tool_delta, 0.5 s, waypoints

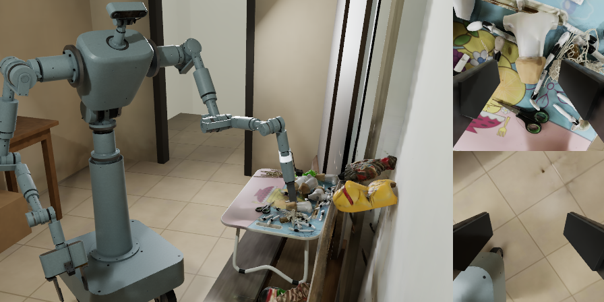R -568 1058 1368, 24 94 -25, -77 2 -64, 88. L 267 781 1630, 21 98 -1, -7 1 -100, 70. Base. Camera 855, 0 34 94, 100 0 0

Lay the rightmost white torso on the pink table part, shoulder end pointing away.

R500500500 L498509523499499501499
